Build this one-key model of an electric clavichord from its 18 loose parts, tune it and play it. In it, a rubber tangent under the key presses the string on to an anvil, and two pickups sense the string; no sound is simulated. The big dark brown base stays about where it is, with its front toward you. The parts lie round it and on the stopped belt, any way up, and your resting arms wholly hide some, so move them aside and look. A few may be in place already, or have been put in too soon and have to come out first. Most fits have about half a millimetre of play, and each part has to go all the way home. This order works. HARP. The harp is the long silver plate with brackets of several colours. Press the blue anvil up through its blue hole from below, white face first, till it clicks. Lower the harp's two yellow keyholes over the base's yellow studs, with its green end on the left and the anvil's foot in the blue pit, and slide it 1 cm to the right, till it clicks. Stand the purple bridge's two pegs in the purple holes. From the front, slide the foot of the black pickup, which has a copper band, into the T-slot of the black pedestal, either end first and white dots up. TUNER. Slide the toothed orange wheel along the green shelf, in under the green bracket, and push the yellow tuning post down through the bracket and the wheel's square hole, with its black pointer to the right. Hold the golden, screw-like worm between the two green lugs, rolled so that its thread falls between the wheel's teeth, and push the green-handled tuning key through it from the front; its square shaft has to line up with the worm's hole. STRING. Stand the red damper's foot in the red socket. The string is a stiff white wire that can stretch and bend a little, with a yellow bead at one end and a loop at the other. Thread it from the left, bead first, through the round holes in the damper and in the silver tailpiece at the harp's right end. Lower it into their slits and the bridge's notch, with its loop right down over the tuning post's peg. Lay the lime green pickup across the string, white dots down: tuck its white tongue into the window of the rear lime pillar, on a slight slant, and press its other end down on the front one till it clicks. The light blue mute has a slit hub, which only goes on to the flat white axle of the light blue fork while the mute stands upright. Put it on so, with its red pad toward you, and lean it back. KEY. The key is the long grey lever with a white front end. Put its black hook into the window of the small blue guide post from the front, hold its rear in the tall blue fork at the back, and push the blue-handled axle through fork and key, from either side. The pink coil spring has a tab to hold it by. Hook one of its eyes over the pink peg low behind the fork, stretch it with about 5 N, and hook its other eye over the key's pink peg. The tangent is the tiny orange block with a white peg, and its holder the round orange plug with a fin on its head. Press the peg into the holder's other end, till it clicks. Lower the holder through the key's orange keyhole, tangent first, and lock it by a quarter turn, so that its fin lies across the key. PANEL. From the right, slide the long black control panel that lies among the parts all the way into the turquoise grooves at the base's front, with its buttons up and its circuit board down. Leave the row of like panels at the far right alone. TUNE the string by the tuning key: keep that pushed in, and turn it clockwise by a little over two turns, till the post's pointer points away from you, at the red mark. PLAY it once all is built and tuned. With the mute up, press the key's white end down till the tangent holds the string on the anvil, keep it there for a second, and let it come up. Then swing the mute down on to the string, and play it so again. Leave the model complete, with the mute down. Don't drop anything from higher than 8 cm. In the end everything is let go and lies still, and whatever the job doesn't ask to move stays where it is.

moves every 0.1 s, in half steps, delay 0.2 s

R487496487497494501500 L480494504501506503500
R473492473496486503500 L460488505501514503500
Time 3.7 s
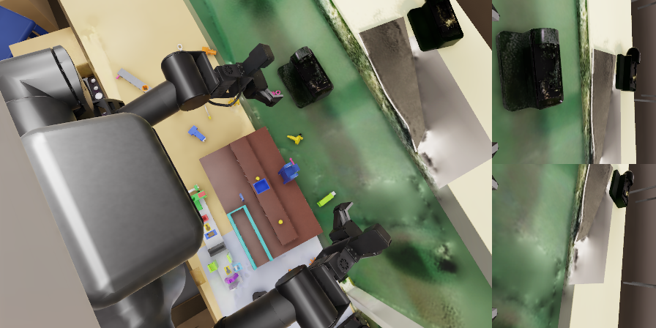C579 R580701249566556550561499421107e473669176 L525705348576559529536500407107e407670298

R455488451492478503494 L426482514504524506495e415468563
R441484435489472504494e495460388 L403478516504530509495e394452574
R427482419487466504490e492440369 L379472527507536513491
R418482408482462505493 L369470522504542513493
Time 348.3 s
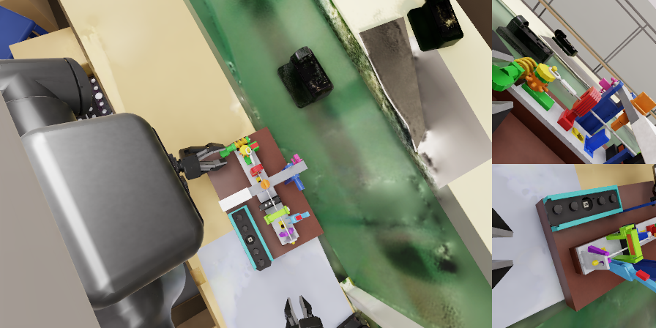C579 R530709194491581558599500515025e511591125 L483720297593522530511560421041e374652310

L500502504402476467500
L500502500404478468500
L499502497404478468500
L500500496407478467500
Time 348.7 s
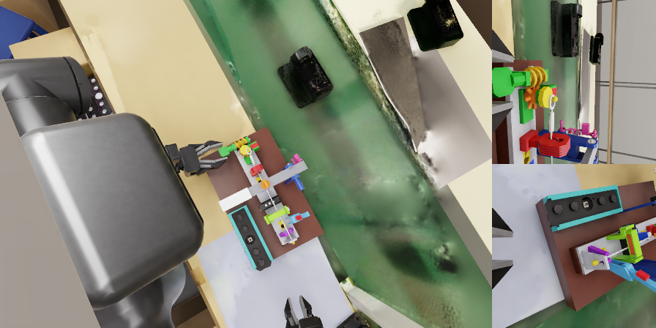C579 R530709194491581558599500515025e511591125 L483720298593522530534486407041e377655306

L503498490411478469495
L504494493414480471495
L504490493447488480500
L501492494444488479485
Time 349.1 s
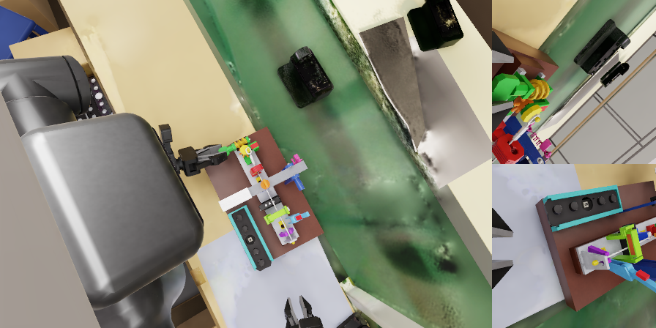C579 R530709194491581558599500515025e511591125 L483722298593522531536425445039e379657301

L498500499416482472486
L499492502479494492484
L499490506556512517491
L497502501574516526495
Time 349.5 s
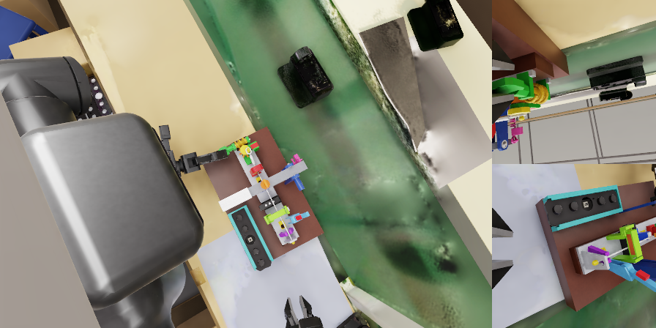C579 R530709194491581558599500515025e511591125 L483721297593521530526405485023e377656302

L500502500569516523500
L502502501567516522500
L502502501568516520500
L501502503573518523500e496494509
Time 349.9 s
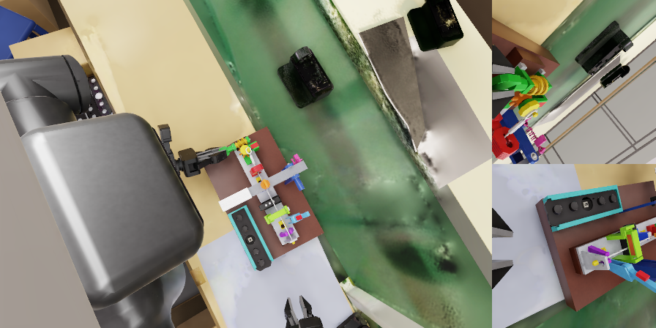C579 R530709194491581558599500515025e511591125 L483720297593522531537430439017e379658303

L501502503579520526500
L499500506581518527500
L500496504581518525500
L501494503581520525500
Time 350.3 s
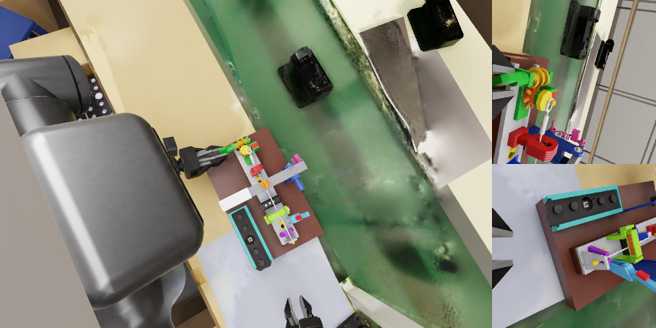C579 R530709194491581558599500515025e511591125 L483721297593522531535481408017e379657306

L502494501581520527500
L501492498582520528500
L502492496581520527500
L501492494579520526500
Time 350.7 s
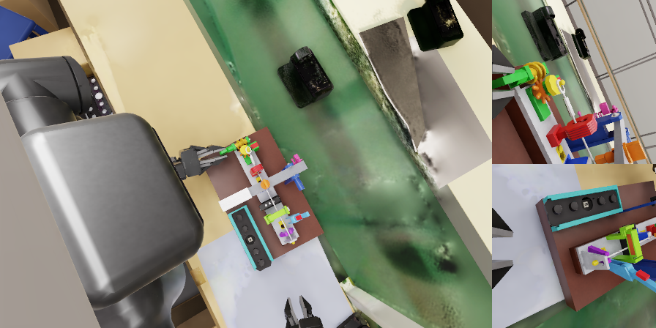C579 R530709194491581558599500515025e511591125 L483721298593522531519545413017e376653312

L501494494581520527500
L501496494581520527500
L501498494579520526500
L501498494579518526500e516516486
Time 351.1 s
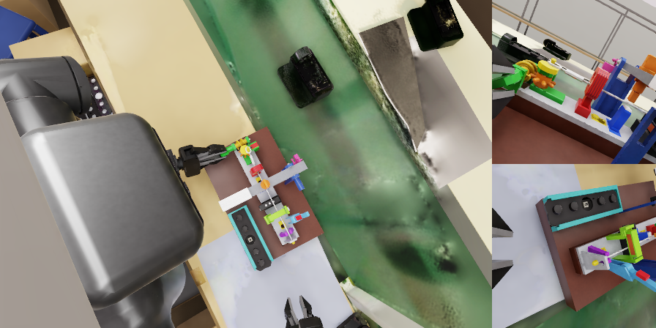C579 R530709194491581558599500515025e511591125 L483721298593522531494589456017e376653313

L502500492581518527500e522520487
L502502492544510515500
L501502494509504504500
hold
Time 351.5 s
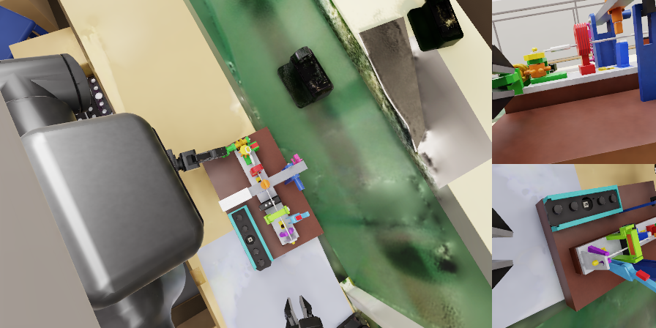C579 R530709194491581558599500515025e511591125 L483720298593521531474596511017e379656311

hold
hold
hold
L494498499500500500515
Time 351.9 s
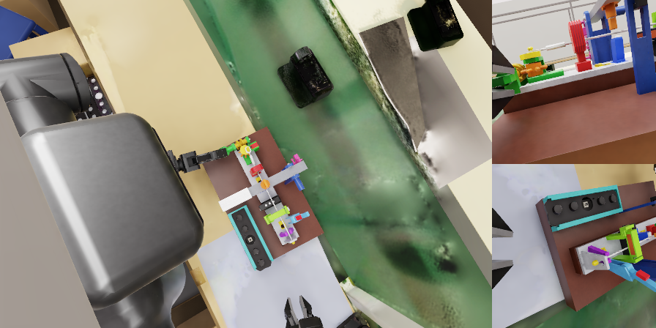C579 R530709194491581558599500515025e511591125 L483720297593522531473595513017e380656311

L487496496500500500515
L479496492500500500511
L476496490
L477496493
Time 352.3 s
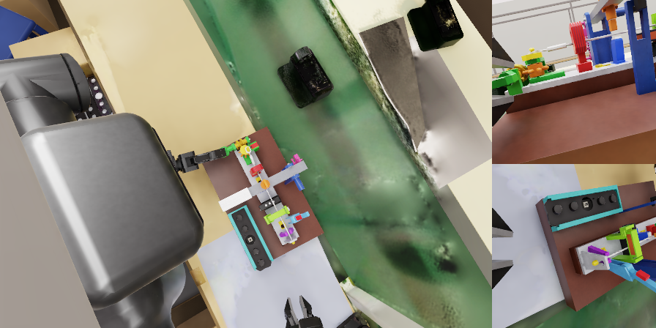C579 R530709194491581558599500515025e511591125 L482720297593522531473595513030e379655311

L480496495
L483496494
L485496495
L485496495
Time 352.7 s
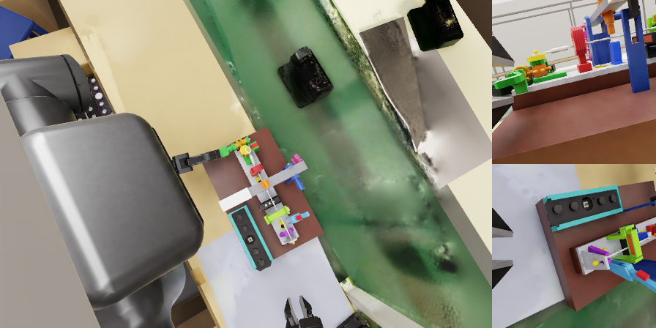C579 R530709194491581558599500515025e511591125 L478719296593522531473595513032e377654311

L487498496
L491498496
L496500498
hold
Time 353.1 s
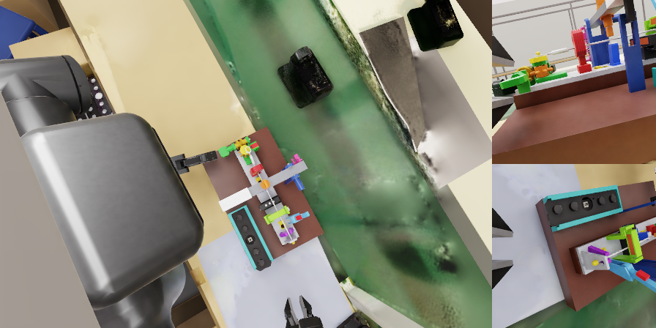C579 R530709194491581558599500515025e511591125 L476719295593522531473595513032e376653311

hold
R502494519497498501500 L504482502496506504500
R505488538496494503500 L508466502493510510500
R513474573496488503500 L515438505488518516495
R520470590494486504500 L521420504480524521495
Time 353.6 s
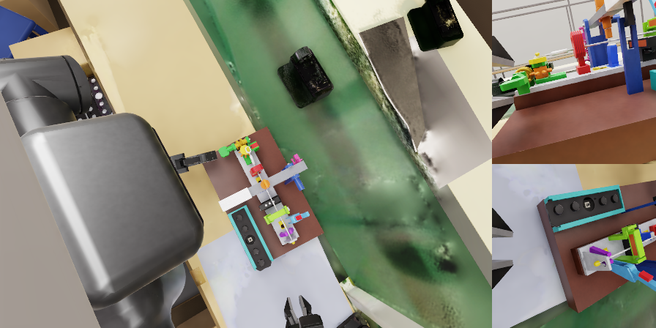C579 R530709196490582556599502516025e512592125 L476717295593525528470595512032e375651315

R523460614495482506500 L529406496476532526490
R527458625495480506500 L535402484473536531493
R529454635495480506500 L542416461471542535488
R529452635493480505500 L549430442469544536492
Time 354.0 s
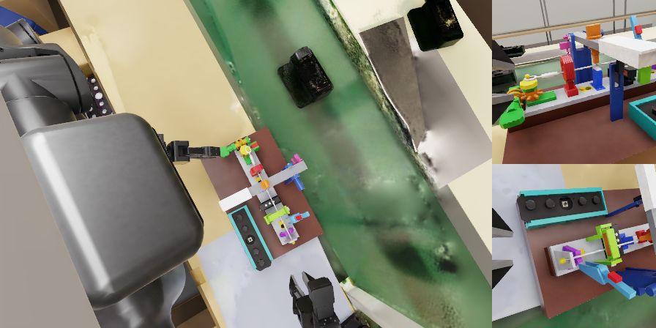C579 R533704213479585548596509526025e516600128 L479703293588546505453588504024e376638334

R527454625496482504500 L546448425469544536490
R528458614496484504500 L545456413471542532494
R523470588495486502500 L534476405473536527500
R519474574497488501500e534540571 L524488402476530522500
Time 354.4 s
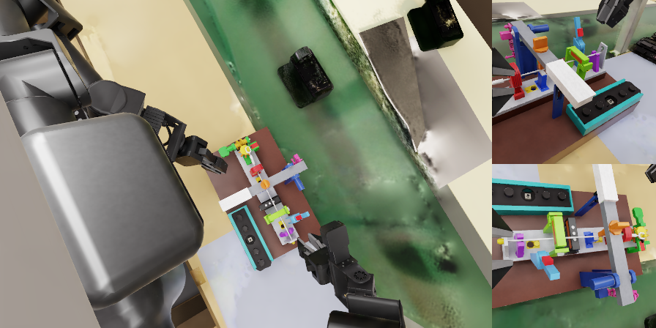C579 R537697236468586539591517538025e527617141 L484693277564568465428569502011e386631348

R513484546496494503500e521526548 L512502417481524520500e538574459
R508488533 L508502430484520514500e535562461
R506494514 L505502453488512510500
R503498504 L505502471493506505500
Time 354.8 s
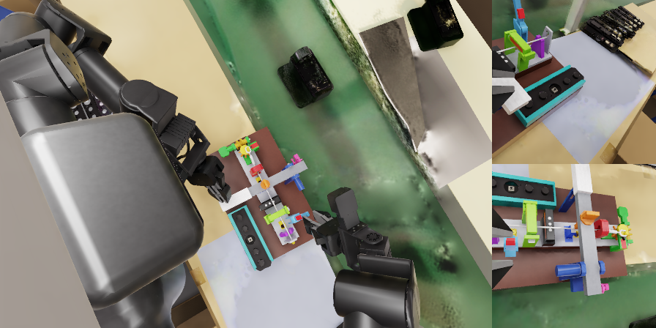C579 R539692249464587534588520543025e534625154 L486693259542571443418556509009e395644343

L503500486
L503500495
hold
hold
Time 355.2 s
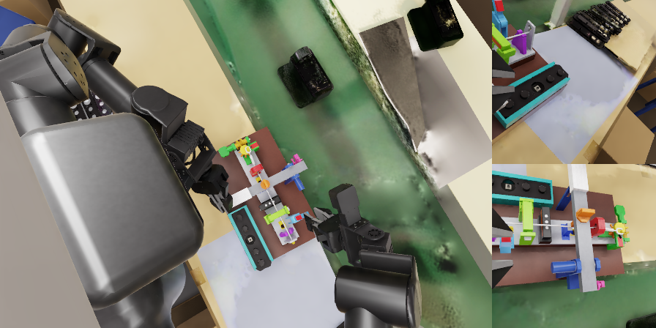C579 R540692250464587534588520543025e535625155 L487693254537569438416553510009e398649340

L498508499
L498518499
L500518500
L500518500
L501518498
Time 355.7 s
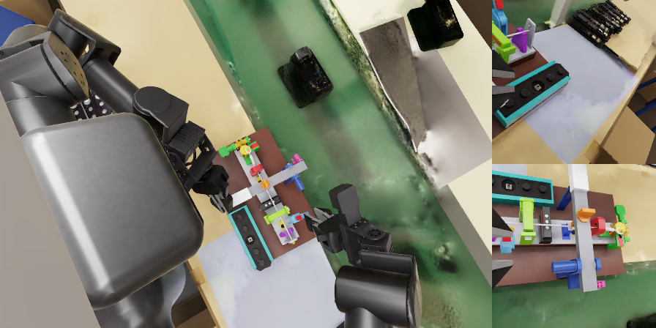C579 R540692250464587534588520543024e535625155 L487695254537569438416553510009e398649340

L501518498
L501518498
L500520500
L500516500
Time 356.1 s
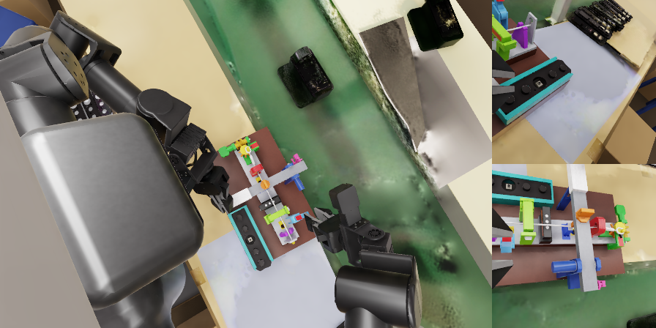C579 R540692250464587534588520543024e535625155 L487698254536569438416553510009e398649339

L500510500
L500508500
L500508500
L500508500
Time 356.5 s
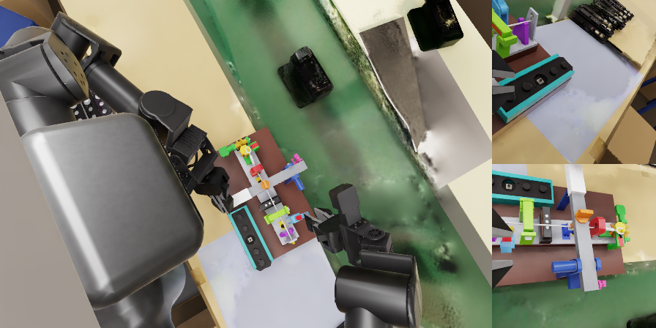C579 R540692250464587534588520543024e535625155 L487701254537569438416553510009e398650339

L500508500
L499508502
L499508502
L499508502
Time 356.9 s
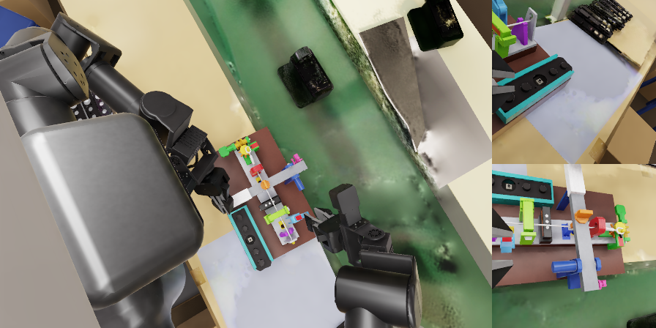C579 R540692250464587534588520543024e535625155 L487701253537569437416554510008e398650339

L499508502
L498508504
L498508504
L498508504
L498508504
L498508504
L498508504
L498508504
L498508504
L500500500500500500500
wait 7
L499492502
L499484502
L499478502
L501476503
L501476503
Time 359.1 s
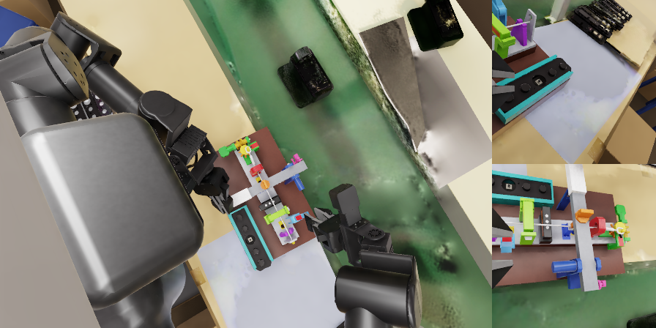C579 R540692250464587534588520543024e535625155 L487699253537569437416554510008e398650339

L502478501502500501500
L502478501
L504474502
L504482502
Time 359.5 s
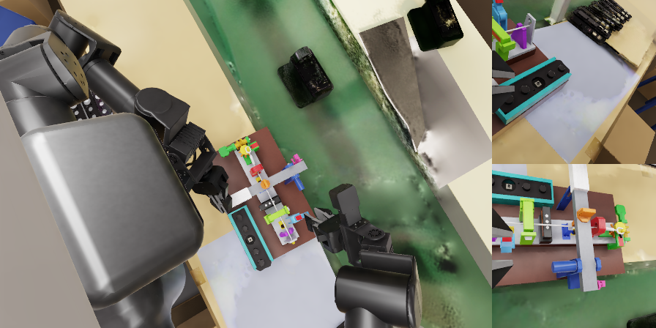C579 R540692250464587534588520543024e535625155 L486696253536570438416553511008e398649340

L502492501
L502496501
L502496501
hold
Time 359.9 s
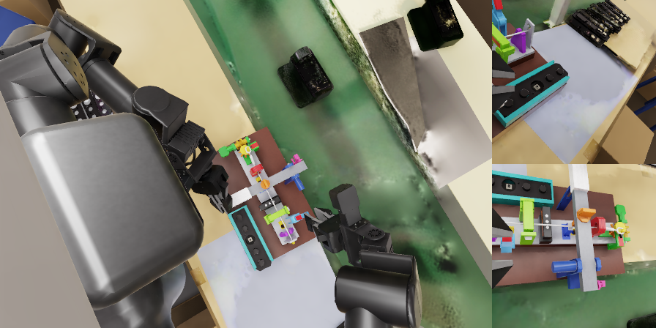C579 R540692250464587534588520543024e535625156 L487693254536569438416553511008e398649340

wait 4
R495514506
R490526511
R482534513
R482532513502498501500
R479516505513498491494
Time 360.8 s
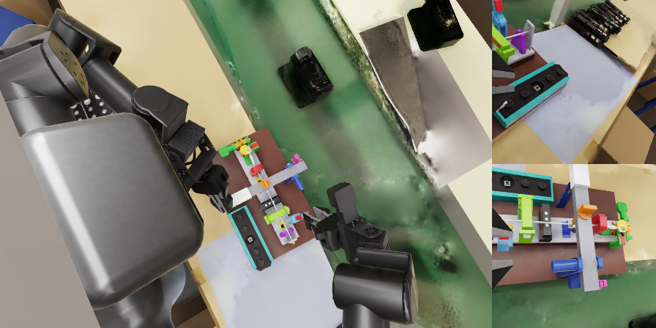C579 R539695251464587534588520543024e534626156 L487693254536569438416553511008e398649340

R477502497527500482494
R470494488529500481494
R469496482529500481500
R468496484529498481500
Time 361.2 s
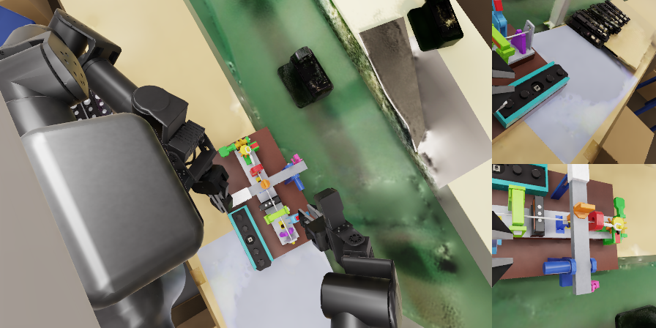C579 R537697253472585545589505544019e531626150 L487693254536569438416553511008e398649340

R469500482529498481500
R468504484529496481500
R465508480527494482500
R465510480529494483500
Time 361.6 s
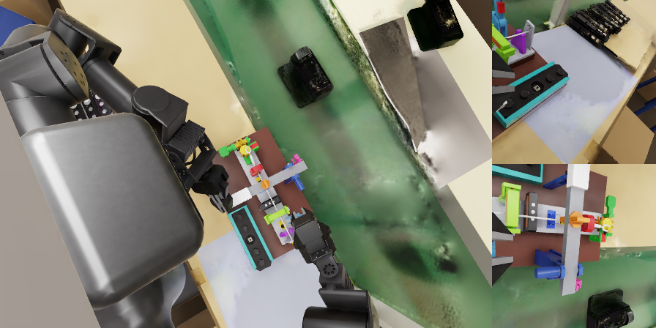C579 R533696251485575564588480544018e523620139 L487693254536569438416553511008e398649340

R467512481529494481500
R470518479527494482500
R470518483527492482500
R475520483526492479500
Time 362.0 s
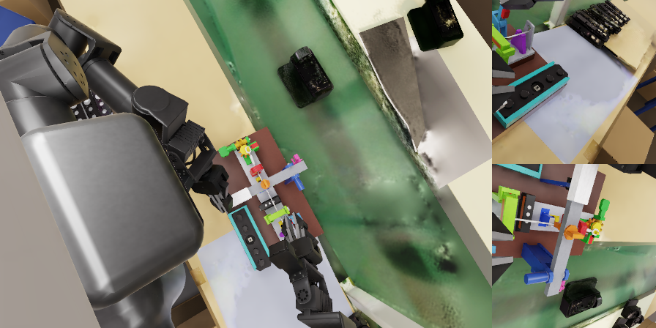C579 R527696249493561579581457541018e519617133 L487693254536569438416553511008e398649340

R474520485526490479500
R475522488526488479500
R479522489526488479500
R480524490526488479500
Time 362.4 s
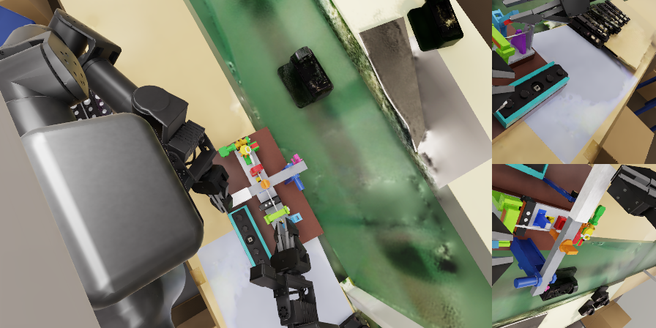C579 R523699246496545589569436535018e517619132 L487693254536569438416553511008e398649340

R482524491526488479500
R484526492524486478500
R486526493522486478500
R490526497522486478500
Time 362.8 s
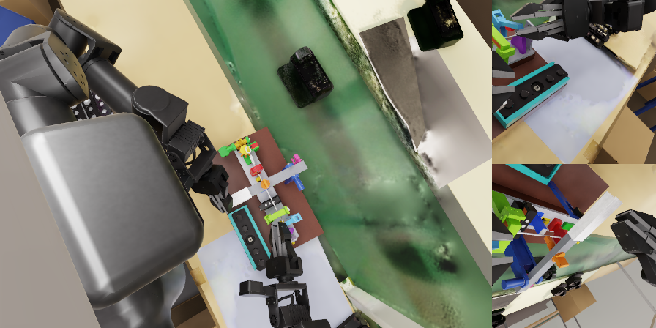C579 R519703244493528596553420527018e515626135 L487693254536569438416553511008e398649340

R492524498523484476500e491546527
R496522498521484477500e491542527
R500522496518488478500
R502514487512492486500
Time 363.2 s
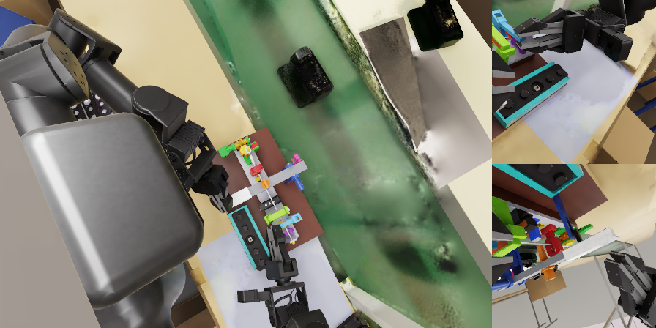C579 R517708242484514598534408519018e515634140 L487693254536569438416553511008e398649340

R506504483504496496500
R506500483
R503500486
R500498487
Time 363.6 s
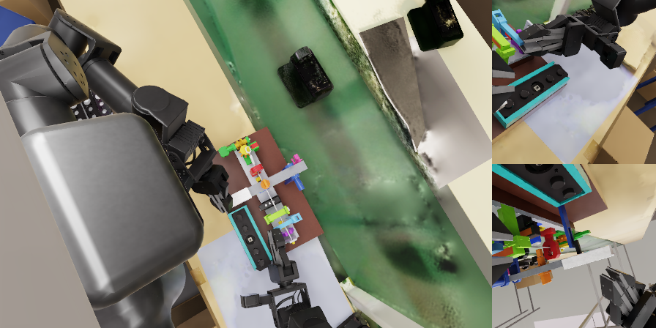C579 R517710240480509598525404514018e514638142 L487693254536569438416553511008e398649340

R501498485
R501498485
R499498484
R498500490
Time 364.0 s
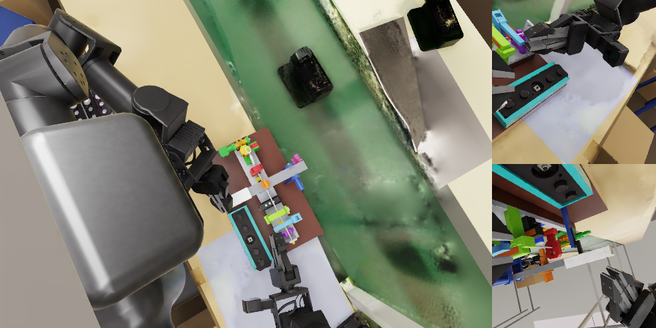C579 R518710237480509598525404514018e515637142 L487693254536569438416553511008e398649340

R496500494
R496500498
R496500500
R496498500
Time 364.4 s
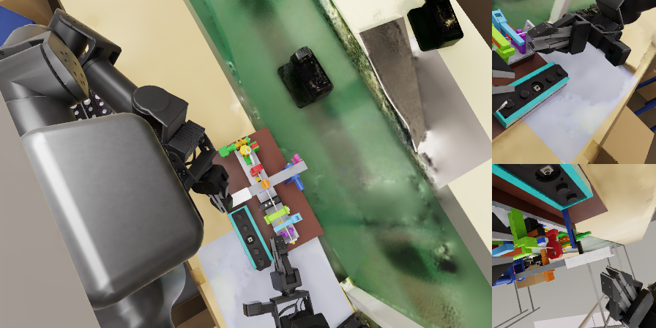C579 R519710235480509598525404514018e515636141 L487693254536569438416553511008e398649340

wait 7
L500508500
L500518500
L500518500
L499518497
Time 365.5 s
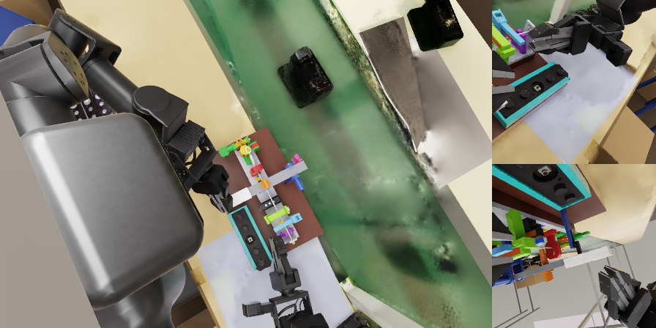C579 R518710235480509598525404514018e515636141 L487694254536569438416553511008e398649340

L499520497
L499520497
L499520497
L499518497
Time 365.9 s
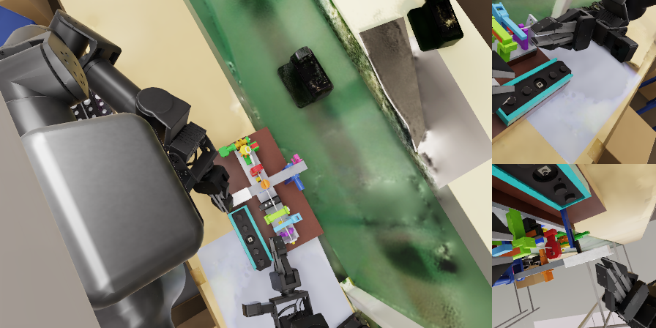C579 R518710235480509598525404514018e515636141 L487697254536570438416553511008e398649340

L499514497
L499510497
L499510497
L499510497
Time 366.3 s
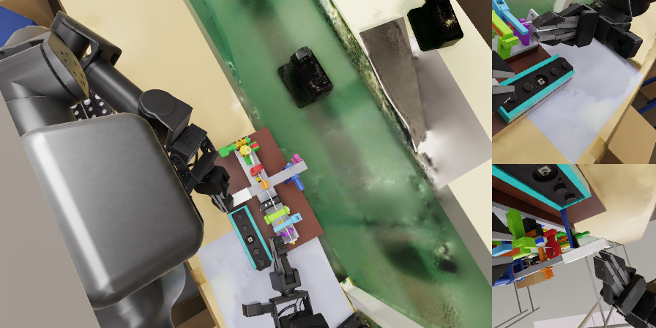C579 R518710235480509598525404514018e515636141 L487700254536570438416553511008e398650339

L499508497
L499508497
L498510499
L498510499
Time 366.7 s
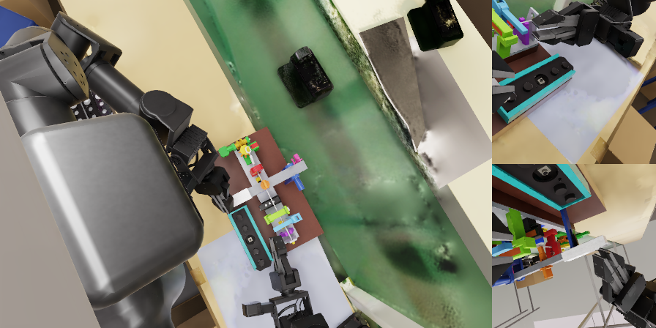C579 R518710235480509598525404514018e515636141 L487701254537569438416554510008e398650339

L497510501
L497510501
L497508501
L497508501
L497508501
L497508501
L497508501
L497508501
L497508501
L497508501
L500500500500500500500
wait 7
L500492500
L500484500
L498478499
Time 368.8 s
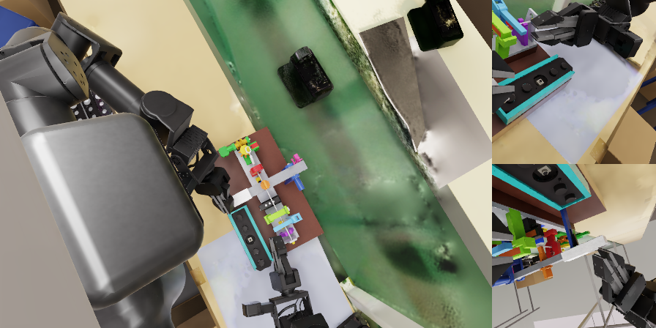C579 R518710235480509598525404514018e515636141 L487701253537569438417554510008e398650339

L500478500
L500478500499500502500
L500478500
L500476500
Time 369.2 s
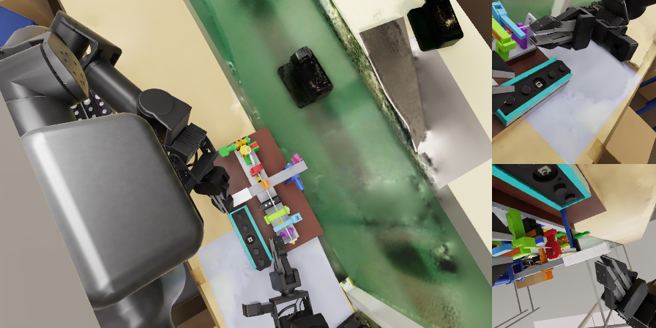C579 R518710235480509598525404514018e515636141 L487697253536569438416553511008e398649340

L499476502
L500484500
L500494500
hold
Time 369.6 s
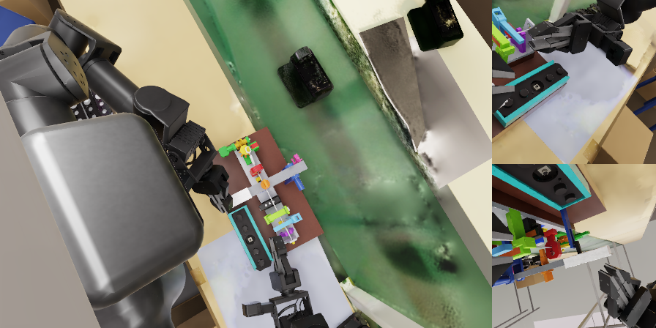C579 R518710235480509598525404514018e515636141 L487693254536569437416553510008e398649340

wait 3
R512500477501500498507 L488492525502500501509
R523500453501500498507 L474486552502500501509
R530506444498500499505 L471486564503498499507
R523504462 L480494546
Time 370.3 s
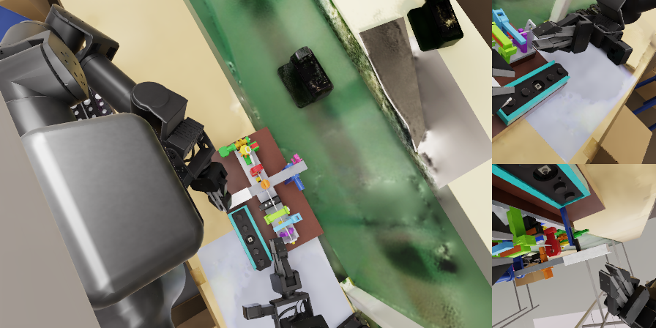C579 R519709232480507598525404512021e515635141 L485692256536569437416553510013e397646342

R519504471498500499506 L480496535502500501514
R517502470498500499506 L482492531500502500513
R517504470498500499505 L484494532500502500509
R514504476 L488496528
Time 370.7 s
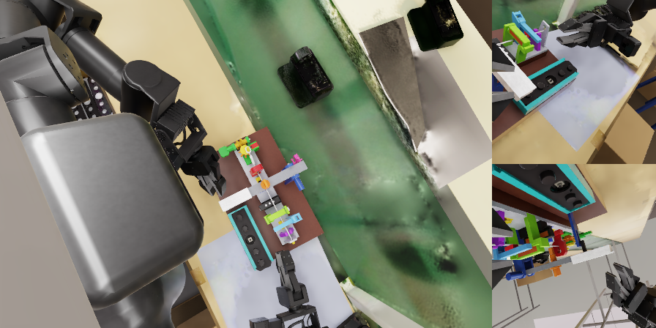C579 R523709225480508598526404513026e516633140 L481690265536569438416553510025e392635350

R512504481 L490498524
R509502487 L491498518
R509502487 L492498516
R509502487 L493498514
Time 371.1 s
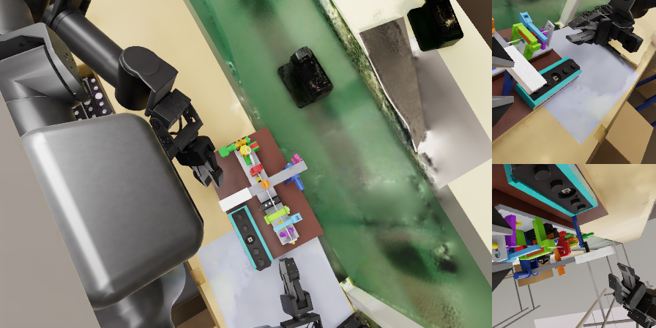C579 R525710220480508598526404513029e516633140 L479689270536569438416553510030e391627354

R509502487 L493498514
R508502488 L494498513
R506502492 L496498509
R504502496
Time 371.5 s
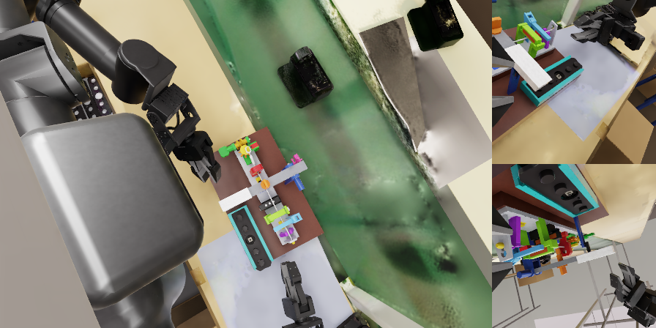C579 R526709218480508598526404513029e516632140 L477688273536569438416553510030e391622355

hold
hold
hold
hold
